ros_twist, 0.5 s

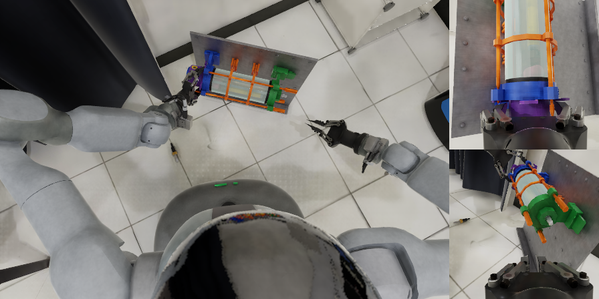R 377 -280 316, 54 67 -51, 84 -47 27, 11. L 558 72 319, 74 -46 -49, -48 14 -86, 77. Camera 123 19 1268, 18 -1 -98, -6 -100 0

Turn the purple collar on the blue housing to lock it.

right_twist: {linear: {x: 0.129, y: 0.042, z: 0.107}, angular: {x: 0.86, y: 0.23, z: 0.40}}
right_gripper: {position: 0.000}
left_twist: {linear: {x: 0.007, y: 0.027, z: -0.001}, angular: {x: 0.00, y: 0.00, z: 0.00}}
left_gripper: {position: 0.078}
